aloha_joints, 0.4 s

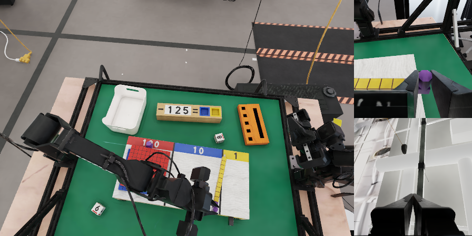R joints -14 17 -1 56 7 20, 69 -265 336, 30 72 62, -94 10 33, 0. L joints -17 113 83 0 -5 -3, -153 -92 184, -17 -86 -48, -98 19 1, 14. Camera -198 21 824, 45 3 -89, 9 -100 2
[-0.293, 1.969, 1.449, 0.007, -0.089, -0.058, 0.17, -0.241, 0.293, -0.009, 0.975, 0.115, 0.357, 0.00]

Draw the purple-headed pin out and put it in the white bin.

[-0.273, 2.105, 1.557, 0.045, -0.062, -0.039, 0.00, -0.241, 0.293, -0.009, 0.975, 0.115, 0.357, 0.00]
